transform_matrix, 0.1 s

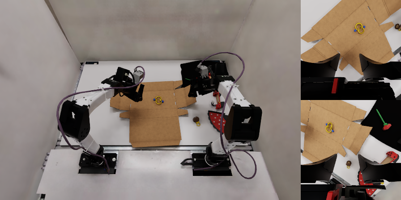R 356 -242 153, 47 47 -75, 47 -85 -24, 72. L 349 107 137, 45 -47 -76, -61 -78 13, 72. Camera -209 2 946, 54 2 -84, 1 -100 -2
right matrix: 0.747 0.467 0.473 0.356 0.234 -0.851 0.470 -0.242 0.622 -0.241 -0.745 0.153; gripper: 0.072
left matrix: 0.655 -0.610 0.445 0.349 -0.408 -0.782 -0.471 0.107 0.635 0.127 -0.762 0.137; gripper: 0.072

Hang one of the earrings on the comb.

right matrix: 0.595 0.693 0.407 0.363 0.400 -0.694 0.598 -0.210 0.697 -0.193 -0.690 0.142; gripper: 0.068
left matrix: 0.515 -0.748 0.420 0.365 -0.470 -0.655 -0.592 0.090 0.717 0.107 -0.688 0.133; gripper: 0.068
